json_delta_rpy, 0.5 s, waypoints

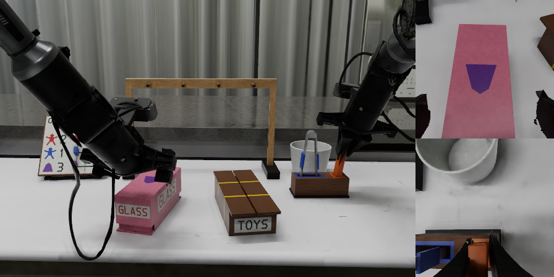R 520 -317 97, 45 18 -88, 6 -98 -18, 12. L 359 74 94, 75 -15 -64, -19 -98 0, 88. Camera -271 -71 323, 97 5 -25, 5 -100 0

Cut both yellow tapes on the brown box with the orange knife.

{"right": {"position": {"x": -5.0, "y": 7.0, "z": -4.5}, "rotation": {"roll": -7.2, "pitch": -6.6, "yaw": -0.2}, "grip": 0.00}, "left": {"position": {"x": 0.0, "y": -0.1, "z": 0.5}, "rotation": {"roll": -0.1, "pitch": -0.2, "yaw": 0.2}}}
